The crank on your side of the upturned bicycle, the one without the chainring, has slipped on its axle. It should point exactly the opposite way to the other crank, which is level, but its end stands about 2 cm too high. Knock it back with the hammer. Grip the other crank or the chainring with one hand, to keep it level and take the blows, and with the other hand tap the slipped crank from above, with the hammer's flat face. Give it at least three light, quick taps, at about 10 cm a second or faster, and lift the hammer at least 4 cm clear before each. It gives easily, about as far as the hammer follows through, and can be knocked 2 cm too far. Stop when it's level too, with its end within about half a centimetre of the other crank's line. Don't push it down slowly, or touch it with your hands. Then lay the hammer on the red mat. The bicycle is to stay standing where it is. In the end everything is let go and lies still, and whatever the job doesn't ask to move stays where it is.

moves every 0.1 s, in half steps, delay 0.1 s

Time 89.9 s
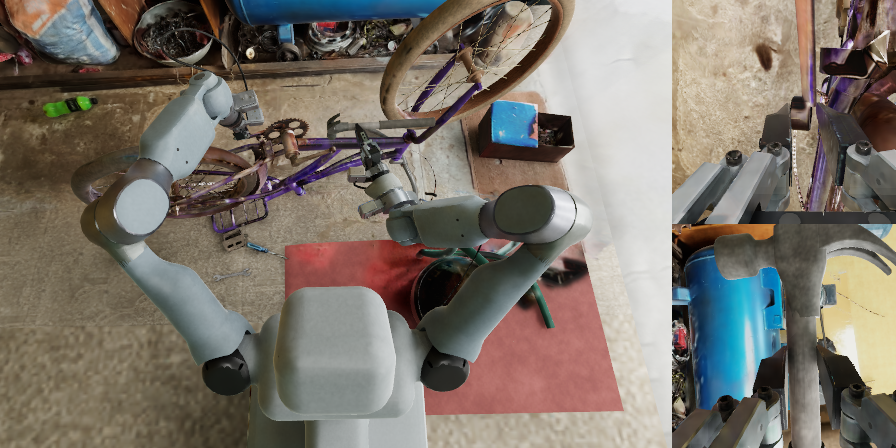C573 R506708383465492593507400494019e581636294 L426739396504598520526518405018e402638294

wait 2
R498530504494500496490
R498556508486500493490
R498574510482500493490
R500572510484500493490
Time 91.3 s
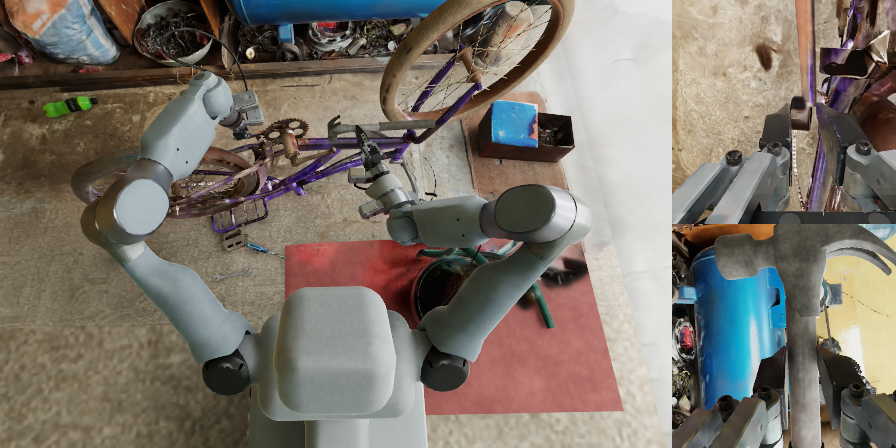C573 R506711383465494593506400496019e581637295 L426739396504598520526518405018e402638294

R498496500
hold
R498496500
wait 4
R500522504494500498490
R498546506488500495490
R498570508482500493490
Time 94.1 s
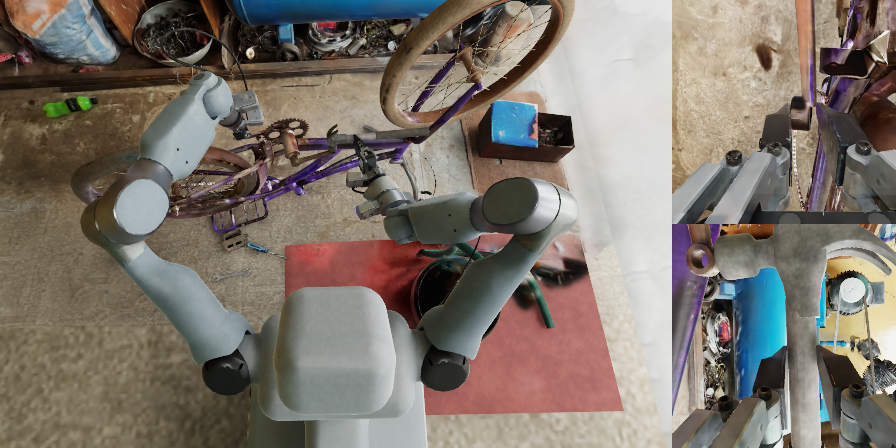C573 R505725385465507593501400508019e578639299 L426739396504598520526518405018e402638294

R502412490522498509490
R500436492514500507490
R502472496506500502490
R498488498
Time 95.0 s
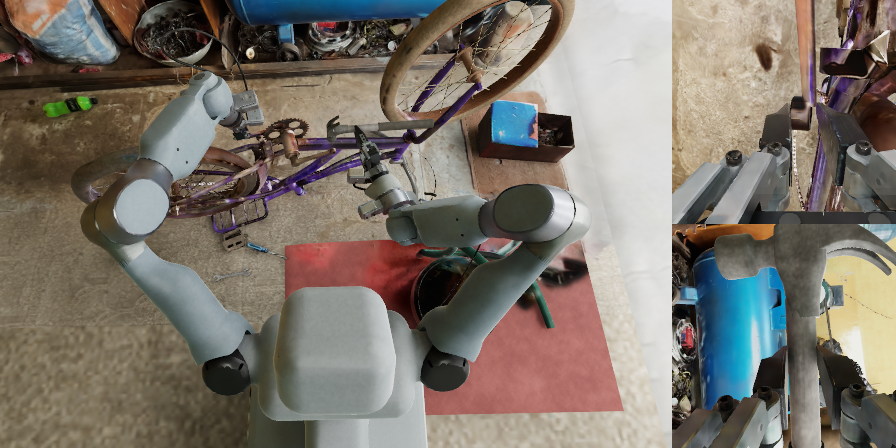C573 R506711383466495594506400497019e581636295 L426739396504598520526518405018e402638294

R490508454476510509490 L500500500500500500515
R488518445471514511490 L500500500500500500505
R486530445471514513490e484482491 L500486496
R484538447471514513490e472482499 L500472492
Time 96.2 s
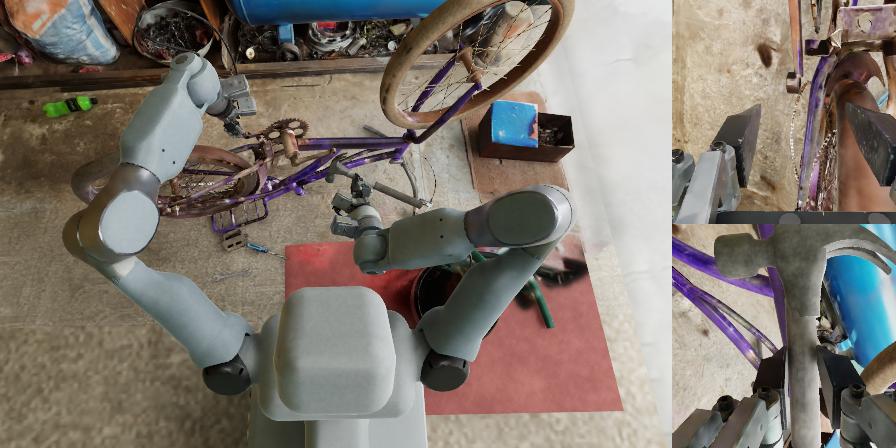C573 R506737357496549587538420546019e575633295 L426718390505598519526517405057e404629285

R489562467475514513490 L494464494
R491564468473514511490 L494488500
R489564469475514511490 L494502498
R491564470477514513490 L496502498
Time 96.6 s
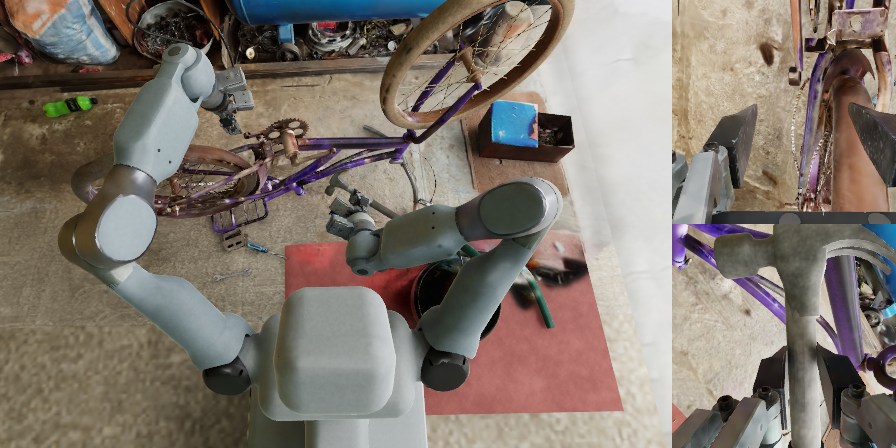C573 R505749351501563578550432554019e573638301 L426712389504598520526518405059e404627282

R493566470477514513490e509548532 L496502498
R493568470475514511490e513552533 L496502500
R493568470477514511490 Le512492499
R491568470479512513490 Le512492497
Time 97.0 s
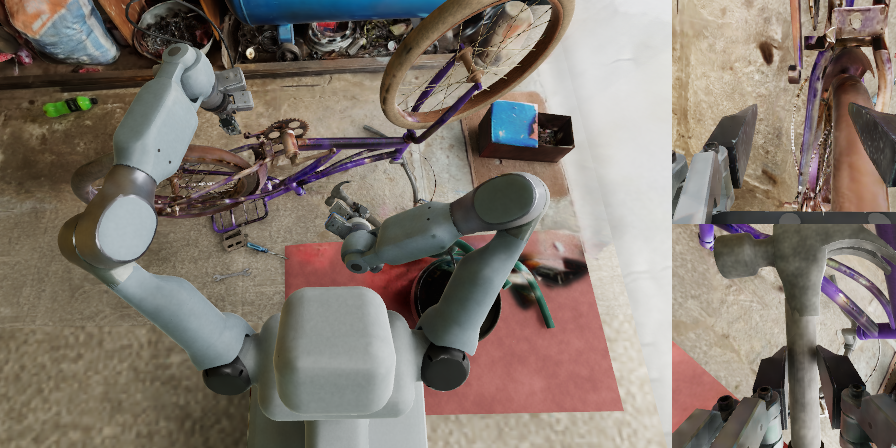C573 R505762345503575567560445558019e574647307 L426712389504598519526517405059e405627282

R493570468479512513490
R497570468479512511490
R497572470480512509490
R497572470480512509490
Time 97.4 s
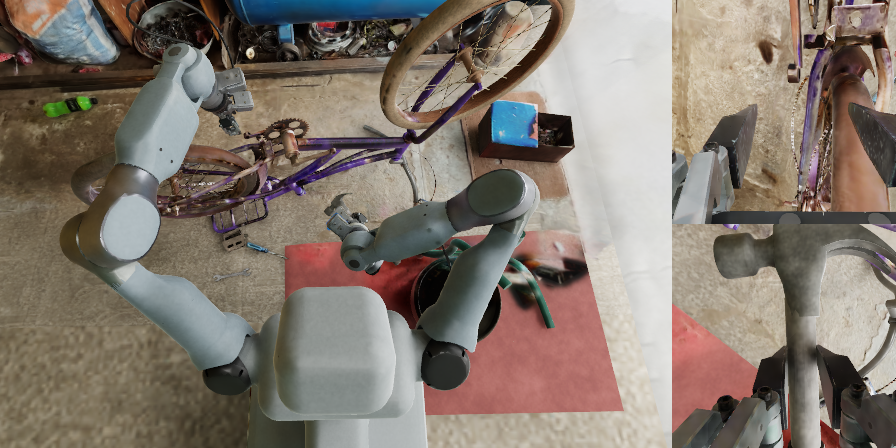C573 R504775339502583556569458559019e575655311 L426713389504598519526517405059e406626282

R497572470481510511490
R497572468481510511490
R497572468482510509490
R497572468484510509490
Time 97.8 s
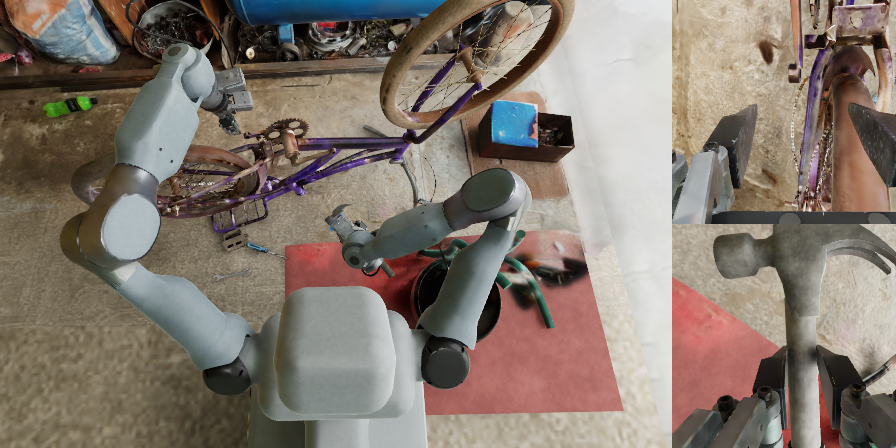C573 R503788334500589546576470557019e576665315 L426712389504598519526518405059e406626282

R497572470484508509490e513562513
R497572468484508509490e516562511
R497572468486508509490 Le510494496
R495572468486506509490 Le510492496
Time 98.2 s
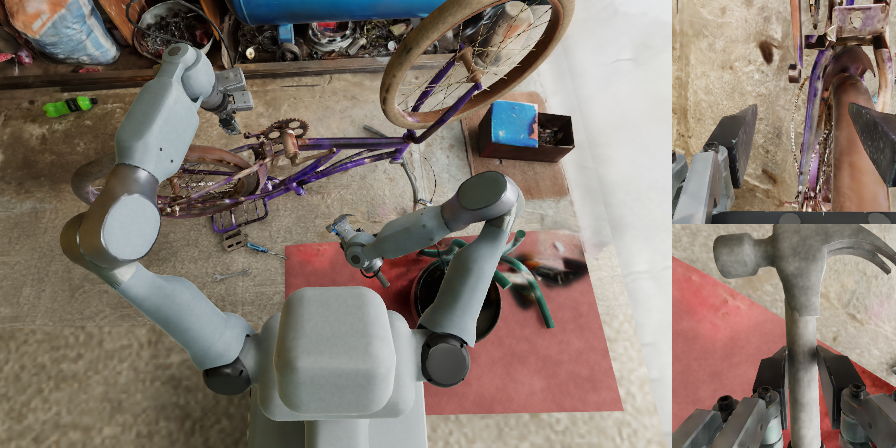C573 R503801330497593537581480555019e578676317 L426712389504598519526517405059e406626282

R497574468486506507490
R497572470488506507490
R497572468488504507490
R498572466488504507490
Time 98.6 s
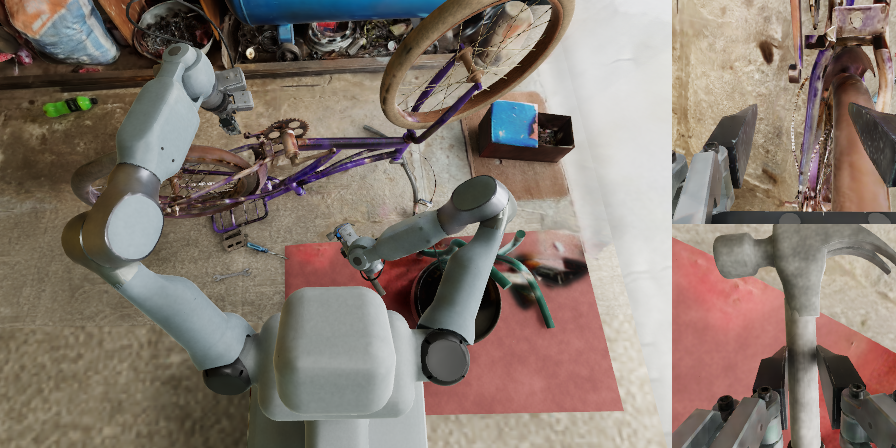C573 R503815325494595530584489552019e579686318 L426712389504598519526518405059e407626282

R497572468490504508490
R497572468490504508490
R497572468490502508490
R497572470492502508490
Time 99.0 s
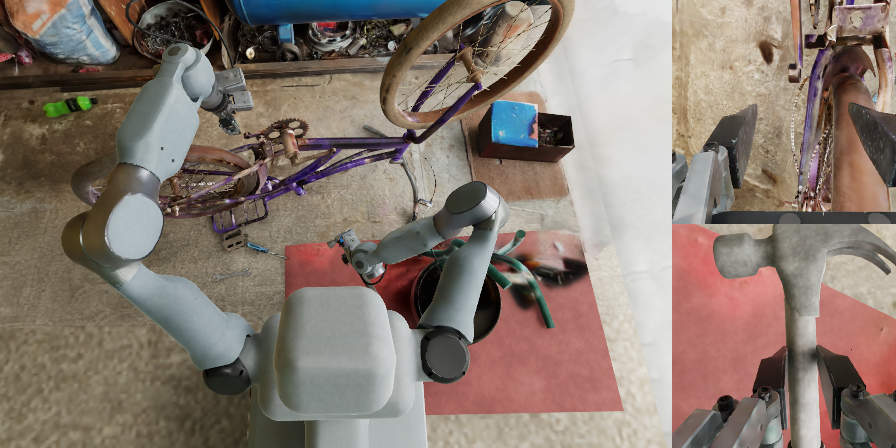C573 R503828321490596525586496550019e578696319 L426712389504598519526517405059e407626282

R497572470492502508490
R495572468492500506490e472538507
R495572468494500506490e461534510
R495570470496498506490
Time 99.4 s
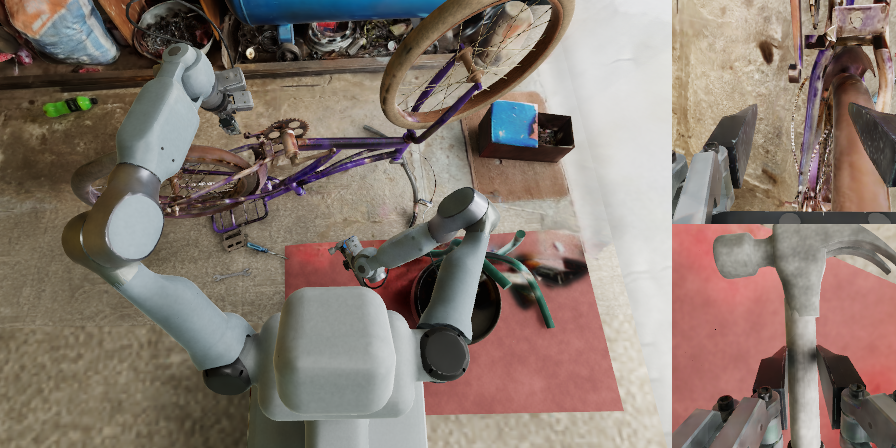C573 R503842317486597521587501549019e576705319 L426712389504598519526518405059e407626282

R501572470496498506490
R497572470496498506490
R497546478e468522507
R495540478496498504490e464516508
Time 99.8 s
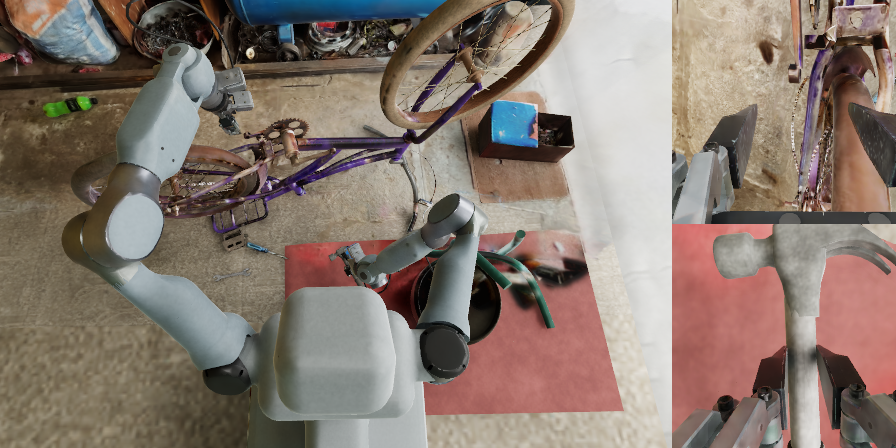C573 R504855314484597520587504549019e572713319 L426712389504598519526518405059e408626282

R493540484498496504490
R499544482
R495528480
R491522482498498506490
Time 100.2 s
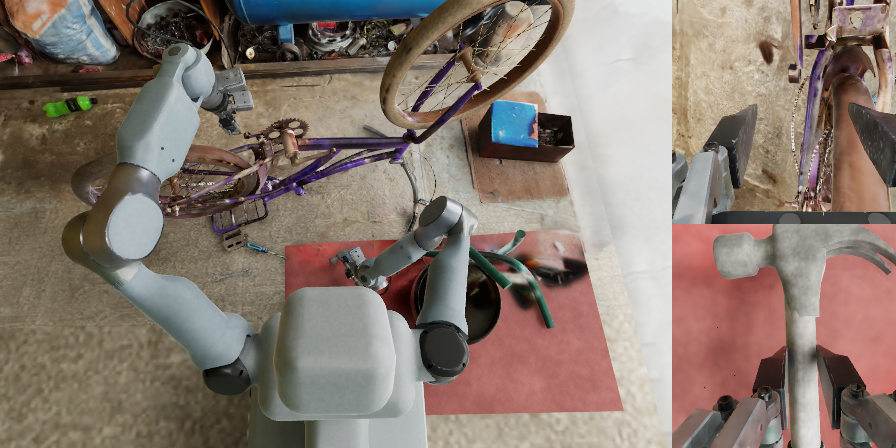C573 R504863313483597519586505550019e567717319 L426712389504598519526518405059e408626282

R491522484498498506490e476510503
R497524482e472510505
R495518484
R495514488
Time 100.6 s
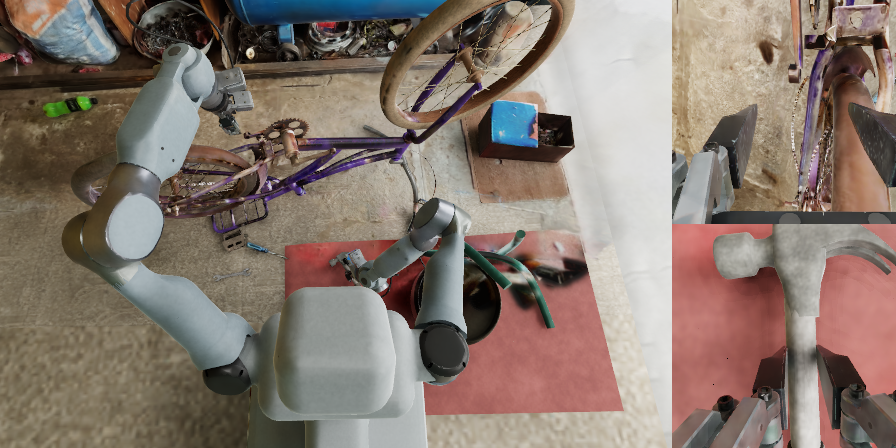C573 R504866312481596519586507551019e564719319 L426712389504598519526518405059e408626282

R493514484498498504490
R493514484
R493514484
R493512484e482508501
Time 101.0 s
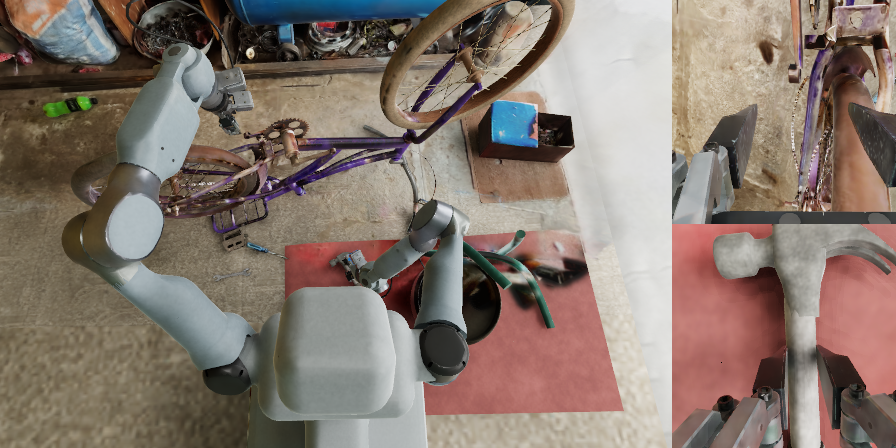C573 R504869312481596520586507551019e564721319 L426712389504598519526518405059e408626282

R491508484e484504501
R493504486
R492502490
R492502490
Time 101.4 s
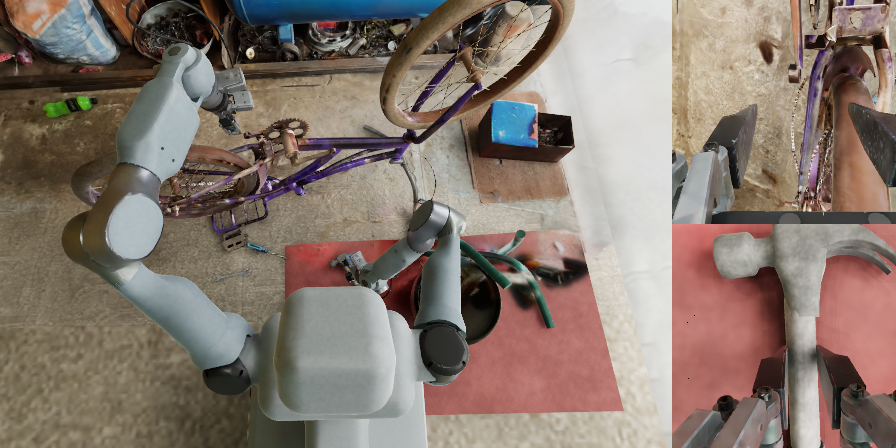C573 R504870311480596519586507551019e562721319 L426712389504598519526518405059e408626282

R492502490
R494502490
R494502490
R494500490
R494500490
R496500492
hold
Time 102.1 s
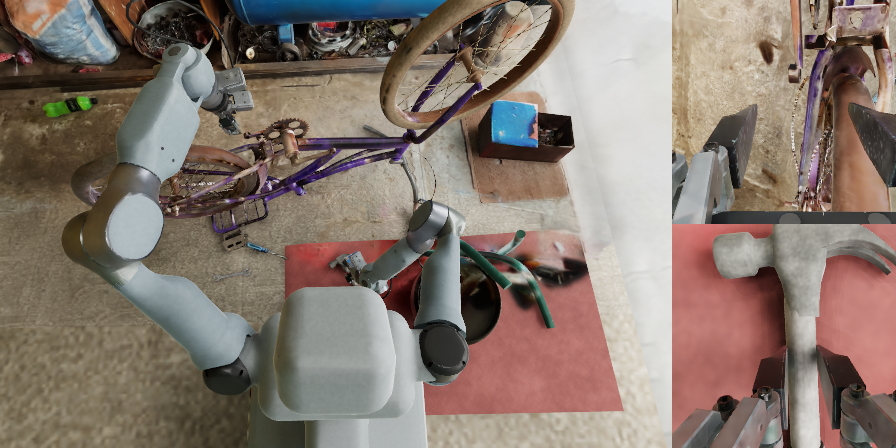C573 R503870310480596519585508551019e562722319 L426712389504598519526518405059e408626282

hold
R500500498500500500532
R500500500500500500532
R500500500500500500527
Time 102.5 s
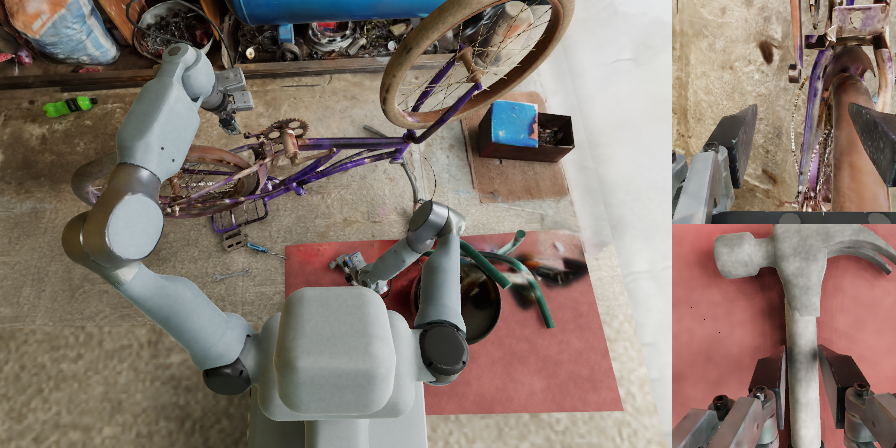C573 R503870310479596518585508551032e562722319 L426712389504598519526518405059e408626282

R502500502500500500509
hold
hold
hold
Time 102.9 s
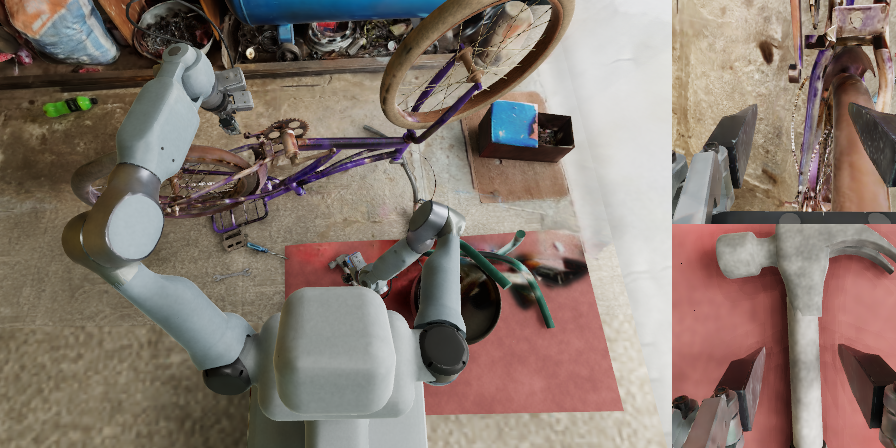C573 R503870309479596518585509551049e562721319 L426712389504598519526518405059e408626282

hold
R502472502
R502442500
R502408500
R504388498
R508378500
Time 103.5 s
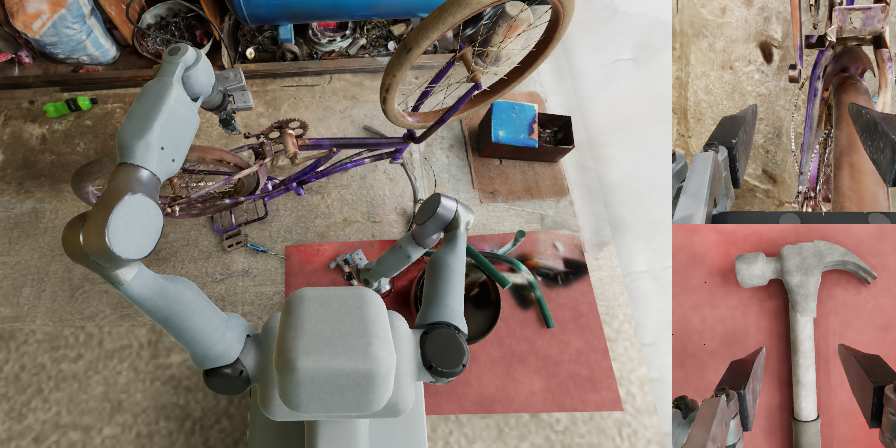C573 R504857310480596519585508551049e565711321 L426712389504598519526518405059e408626282

R510378498
R506426496e534442494
R500474498e518484495
R500498496
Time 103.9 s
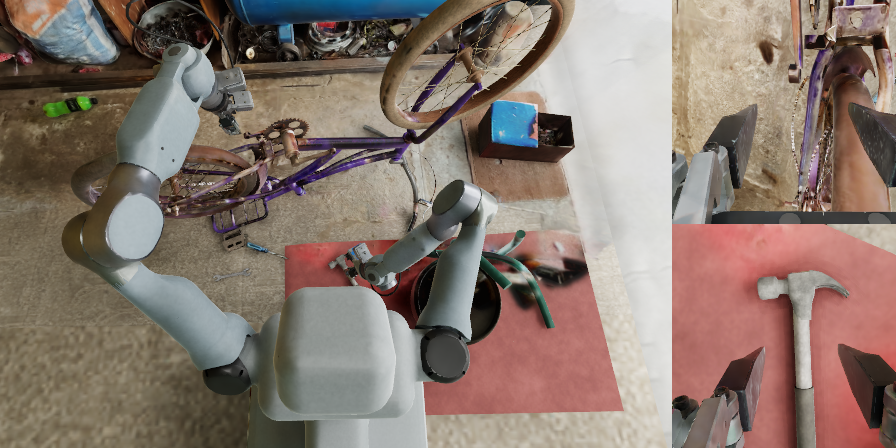C573 R506839310479596519585508551049e572696321 L426712389504598519526518405059e408626282

hold
hold
hold
hold
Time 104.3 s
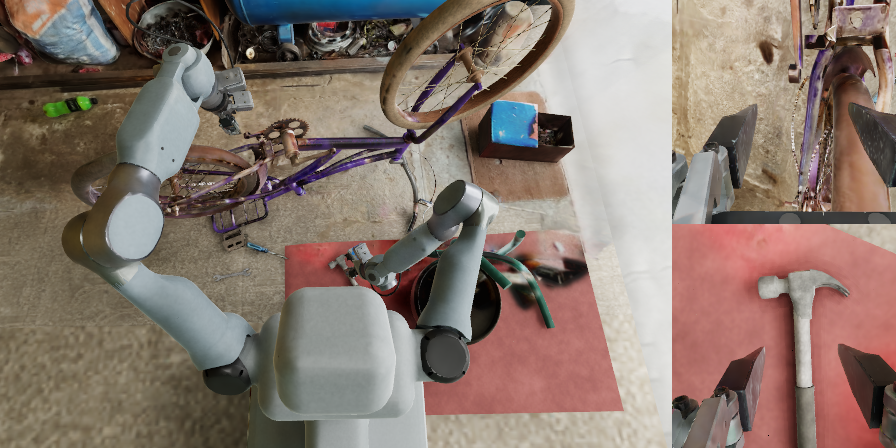C573 R505839310479596519585508551049e572696321 L426712389504598519526518405059e408626282

hold
hold
hold
hold
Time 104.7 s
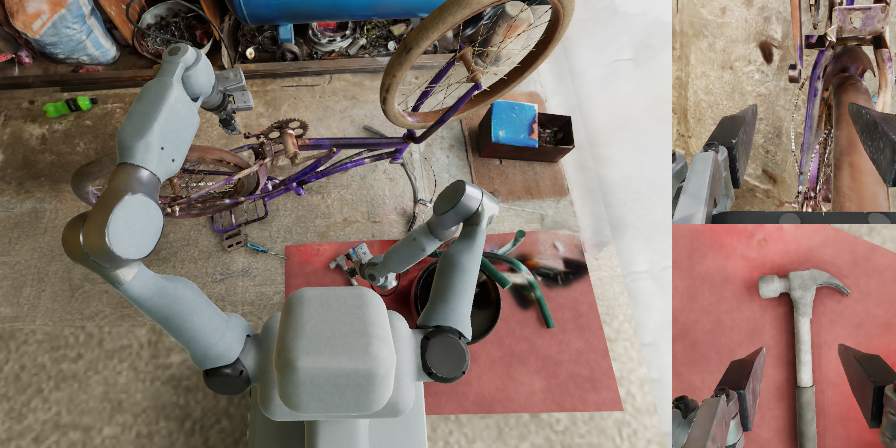C573 R505839310479596518585509551049e572696321 L426712389504598519526518405059e408625282

hold
hold
hold
hold
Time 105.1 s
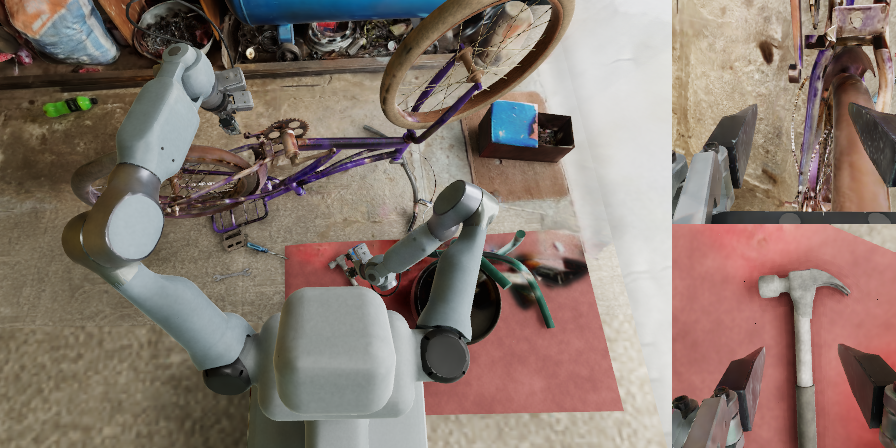C573 R505839310479596518585509551049e572696321 L426712389504598519526518405059e408625282

done
